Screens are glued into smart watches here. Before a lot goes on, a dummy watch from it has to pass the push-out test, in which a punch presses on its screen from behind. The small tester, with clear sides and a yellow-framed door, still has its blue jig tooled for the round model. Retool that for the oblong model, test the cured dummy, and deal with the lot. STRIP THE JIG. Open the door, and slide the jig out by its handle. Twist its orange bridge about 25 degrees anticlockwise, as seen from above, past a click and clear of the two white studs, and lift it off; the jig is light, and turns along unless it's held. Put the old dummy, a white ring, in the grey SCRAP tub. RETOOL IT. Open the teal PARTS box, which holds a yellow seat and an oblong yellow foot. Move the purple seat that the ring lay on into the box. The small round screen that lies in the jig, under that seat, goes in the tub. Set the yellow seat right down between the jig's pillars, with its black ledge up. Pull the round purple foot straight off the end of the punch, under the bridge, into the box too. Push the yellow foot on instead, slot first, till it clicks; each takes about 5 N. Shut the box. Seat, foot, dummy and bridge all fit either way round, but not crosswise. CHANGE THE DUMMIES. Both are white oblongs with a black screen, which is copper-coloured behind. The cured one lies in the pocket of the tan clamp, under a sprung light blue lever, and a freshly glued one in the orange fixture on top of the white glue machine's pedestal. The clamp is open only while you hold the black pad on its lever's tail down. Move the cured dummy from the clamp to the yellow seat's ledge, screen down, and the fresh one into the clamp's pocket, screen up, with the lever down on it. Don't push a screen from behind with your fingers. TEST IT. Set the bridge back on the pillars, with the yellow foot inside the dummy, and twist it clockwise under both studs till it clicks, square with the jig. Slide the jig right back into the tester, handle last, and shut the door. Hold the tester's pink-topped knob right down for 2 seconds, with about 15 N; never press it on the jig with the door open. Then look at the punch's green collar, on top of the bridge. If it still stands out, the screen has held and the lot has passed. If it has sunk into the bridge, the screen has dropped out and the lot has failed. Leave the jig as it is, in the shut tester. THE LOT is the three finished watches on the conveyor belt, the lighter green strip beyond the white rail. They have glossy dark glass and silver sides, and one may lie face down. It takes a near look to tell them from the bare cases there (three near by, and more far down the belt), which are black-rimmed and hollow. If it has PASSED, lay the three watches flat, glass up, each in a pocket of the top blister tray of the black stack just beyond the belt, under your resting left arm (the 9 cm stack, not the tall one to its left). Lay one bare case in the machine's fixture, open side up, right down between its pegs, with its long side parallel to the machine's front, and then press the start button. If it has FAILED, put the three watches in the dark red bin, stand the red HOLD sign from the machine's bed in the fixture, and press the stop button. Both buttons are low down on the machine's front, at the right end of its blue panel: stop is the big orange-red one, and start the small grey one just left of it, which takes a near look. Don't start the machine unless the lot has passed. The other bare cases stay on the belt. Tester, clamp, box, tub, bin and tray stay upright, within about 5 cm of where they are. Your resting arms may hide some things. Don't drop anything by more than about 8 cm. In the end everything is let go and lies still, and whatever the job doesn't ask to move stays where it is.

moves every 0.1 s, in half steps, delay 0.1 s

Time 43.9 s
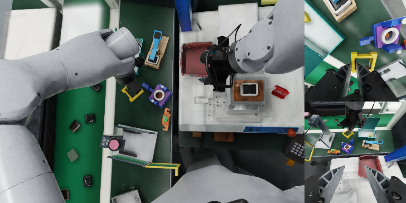C576 R495673292443582507512500599048e549544289 L429706284484597481576500435010e416582258

L450554448498436499491
L464548478499464502491
L484544492499490502491
L500526500e521510513
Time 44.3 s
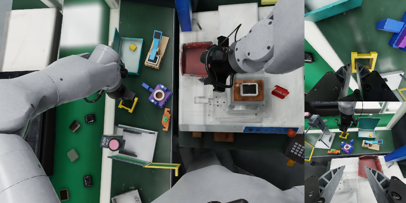C576 R495673292443582507512500599048e549544289 L422715277490596476591499459010e410587253

L500510500e516496513
L494500504
L494500504
L496500503
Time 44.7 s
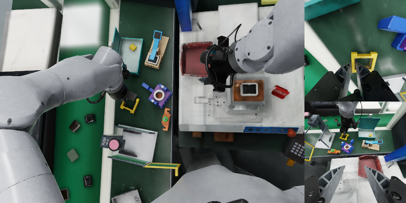C576 R495673292443582507512500599048e549544289 L423717277490596475591499459010e413589255

L496500503
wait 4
L500500500500500500540
L500498500500500500540
L502480501502500501540
L504462500503500499520e503454508
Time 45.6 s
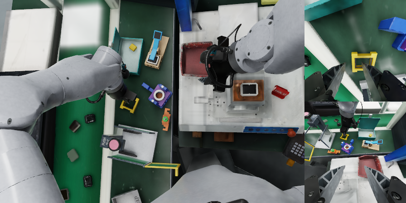C576 R495673292443582507512500599048e549544289 L422715277489597476591500459053e413586255

L543442504507500495505e503432508
L572428507513502496500
L595424507516502490500
L591422505516502490500
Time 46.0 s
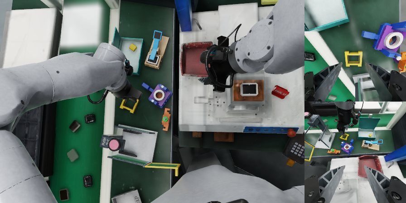C576 R495673292443582507512500599048e549544289 L435703279493599485591500460059e413575256

L595440507518502491500
L604458507518502491500
L578504501513502491500
L549542500510502494500
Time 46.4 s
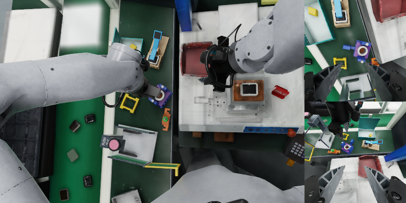C576 R495673292443582507512500599048e549544289 L453695282499600499591500459059e413569256

L520538492
L508514493
hold
hold
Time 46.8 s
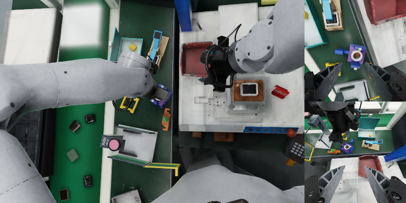C576 R495673292443582507512500599048e549544289 L455700281500600500591500459059e416573258

hold
L513518502501524498500
L522536504501548498500
L515554496497532501500
L504562496499508502500
L498542495
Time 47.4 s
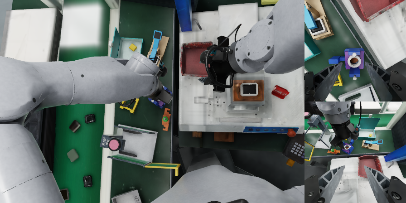C576 R495673292443582507512500599048e549544289 L458709282500600501580500441059e420578260

L501520494
L500506500498498499460
L501502498498500499460
L501500498500500500460
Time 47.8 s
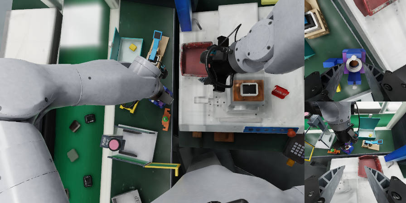C576 R495673292443582507512500599048e549544289 L458712282501600500581500441039e421581260

L501500498500500500462
L502500496500500500462
L502500496498500499462
hold
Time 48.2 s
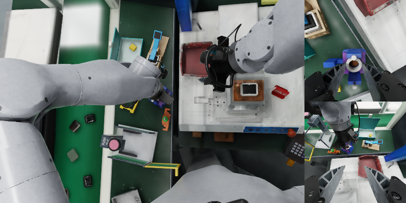C576 R495673292443582507512500599048e549544289 L458712281501600500581499441039e421581260

hold
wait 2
L498482499
L500464500
L501442503
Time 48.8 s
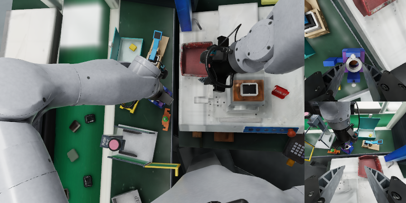C576 R495673292443582507512500599048e549544289 L458710281501600500581499441039e420579260

L501430503
L487416503502504501490
L474408503502508501490
L440402499501516498490
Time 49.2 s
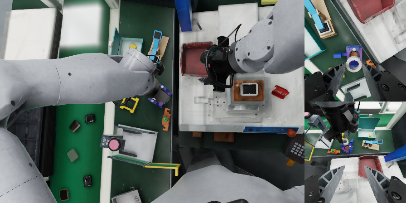C576 R495673292443582507512500599048e549544289 L455692281500600499579500439039e415565255

L411402495501524498490
L391412481502524501490
L391420468502526501490
L393436442500526500490
